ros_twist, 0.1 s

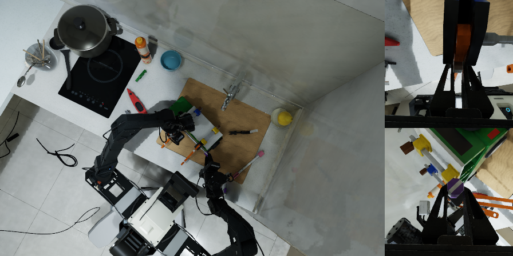R 344 -5 165, 60 61 -52, -68 6 -73, 17. L 321 188 142, -1 -1 -100, -8 -100 1, 8. Camera 237 8 1458, 12 10 -99, 65 -76 1

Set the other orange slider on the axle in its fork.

right_twist: {linear: {x: 0.011, y: 0.018, z: 0.001}, angular: {x: 0.00, y: 0.00, z: 0.00}}
right_gripper: {position: 0.000}
left_twist: {linear: {x: 0.000, y: 0.000, z: 0.000}, angular: {x: 0.00, y: 0.00, z: 0.00}}
left_gripper: {position: 0.000}
